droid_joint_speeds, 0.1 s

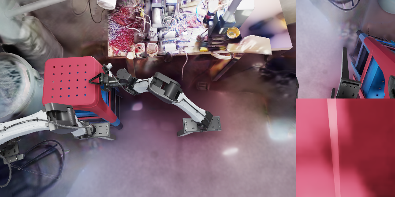R joints 59 145 86 58 -34 88, 243 276 99, -5 100 -1, 2 -1 -100, 98. L joints 105 82 87 -88 0 0, -66 556 235, -3 12 -99, 97 26 0, 98. Camera -117 11 1087, 26 -2 -97, -6 -100 1

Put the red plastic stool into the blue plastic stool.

[-0.07, -0.38, -0.45, -0.40, -0.12, -0.27, 0.00, 0.00, 0.00, 0.00, 0.00, 0.00, 0.00, 0.00]
